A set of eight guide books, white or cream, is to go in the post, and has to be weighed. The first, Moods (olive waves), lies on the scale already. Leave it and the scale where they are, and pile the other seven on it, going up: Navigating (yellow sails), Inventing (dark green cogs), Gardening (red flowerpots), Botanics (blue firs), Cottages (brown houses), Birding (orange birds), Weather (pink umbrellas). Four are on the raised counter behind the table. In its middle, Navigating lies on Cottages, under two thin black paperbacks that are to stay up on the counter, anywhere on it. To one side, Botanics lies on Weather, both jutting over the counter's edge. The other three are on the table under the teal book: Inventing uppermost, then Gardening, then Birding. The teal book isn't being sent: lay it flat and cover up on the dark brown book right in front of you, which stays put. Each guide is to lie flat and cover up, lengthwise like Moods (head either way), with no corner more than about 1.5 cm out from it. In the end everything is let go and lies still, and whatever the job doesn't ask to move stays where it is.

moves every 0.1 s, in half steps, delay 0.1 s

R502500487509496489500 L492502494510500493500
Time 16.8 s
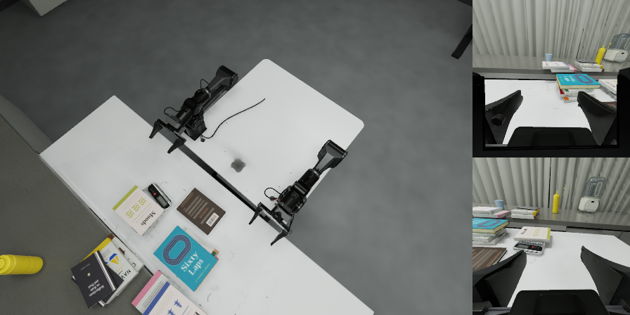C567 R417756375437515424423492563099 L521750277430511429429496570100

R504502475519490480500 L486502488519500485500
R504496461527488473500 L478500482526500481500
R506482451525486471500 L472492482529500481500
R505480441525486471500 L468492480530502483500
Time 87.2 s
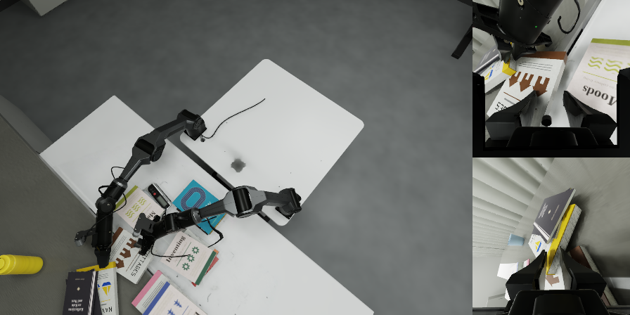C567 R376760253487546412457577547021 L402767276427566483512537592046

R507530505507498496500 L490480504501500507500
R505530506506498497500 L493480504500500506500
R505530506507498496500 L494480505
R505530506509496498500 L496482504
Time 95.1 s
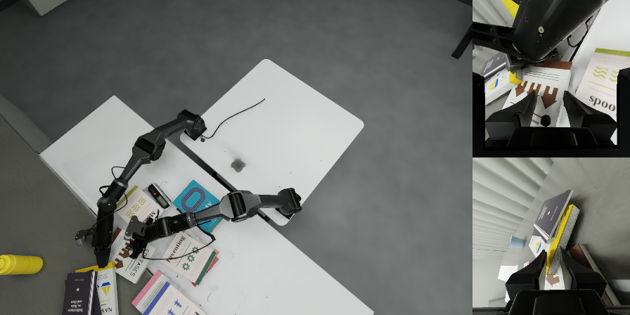C567 R375760253484544412458578547021 L397763273426566486514535592048

R510524505507496499500
R510524505507496499500
R510526505507496499500
R511526506509496498500
R510528507509496498500
R510528507509496498500
R510530507509494498500
R511530506509494498500
R511530506509494498500
R511528506509496498500
R510528507509496498500
R511528506509496498500
R511530506509494498500
R511530506509494498500
R511528506509494498500
R510528507507496499500
R508528506507496499500
R511528506509496498500
R511528506509494498500
R511528506509494498500
R508528506509496498500
R511528506509496498500
R514528509509494498500
R515528511509494498500
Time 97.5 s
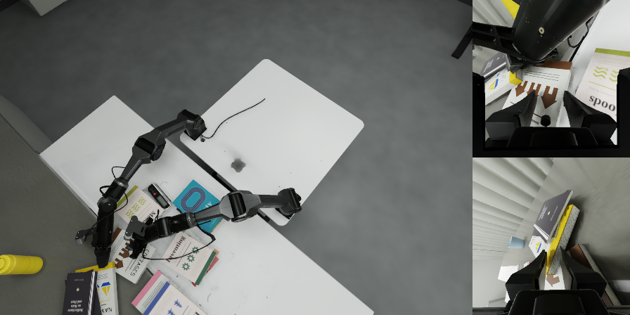C567 R375760253484544412458578547021 L397763273426566486514535592048

R516530512509494498500
R519530515509494498500
R519530515510494499500
R522530515510492499500
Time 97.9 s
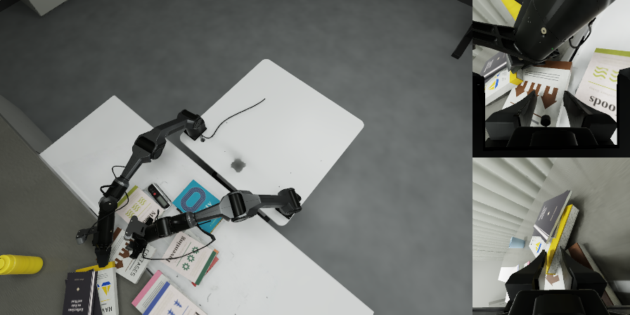C567 R376760254483544412459578547021 L397763273426566486514535592048

R523530514510492499500
R522530512509492498500
R521530511509492498500
R519530509509492498500
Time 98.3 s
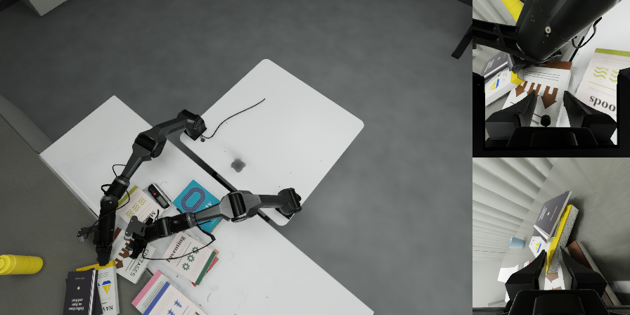C567 R376759255482543412459578547021 L397763273426566486514535592048

R520530506511492498500
R520532506511492498500
R518530508510492496500
R518530508509490498500
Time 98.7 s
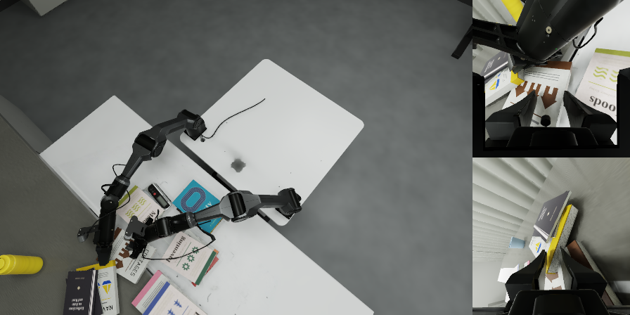C567 R376759255482543412459578547021 L397763273426566486514535592048

R518530508510490499500
R520532506510490499500
R520530506510492496500
R520530506510492496500
